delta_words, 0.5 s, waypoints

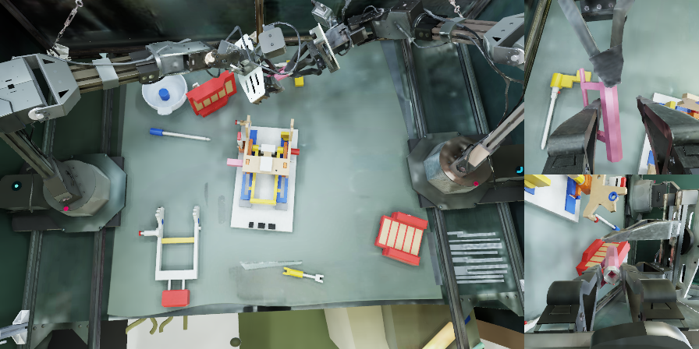R 61 702 439, -87 42 -26, -41 -91 -8, 18. L 33 716 424, 68 71 17, 25 0 -97, 37. Camera 861, -1 97 26, 100 1 0

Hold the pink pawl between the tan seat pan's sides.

R right 1 away 3 tipaway 0 close 18 L left 5 up 2 away 7 tipnear 1 ccw 1 tipleft 1 open 1
